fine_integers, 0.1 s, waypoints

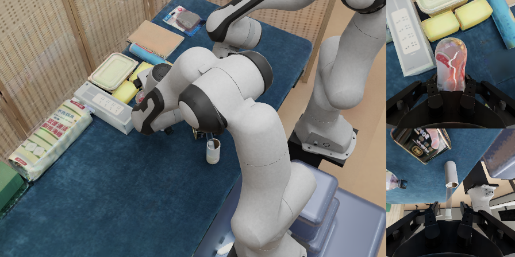R 310 -34 188, -24 78 -57, -97 -23 10, 49. L 545 2 84, 32 -16 -93, -45 -89 0, 51. Camera -29 699 1281, 28 -48 -83, -87 -50 0
31045,-3414,18812,-18523,15413,10579,4947,54496,188,8385,29298,-6955,5387,5089

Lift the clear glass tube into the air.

31002,-3317,18785,-18515,15429,10548,5000,54509,115,8691,29361,-6971,5307,1126
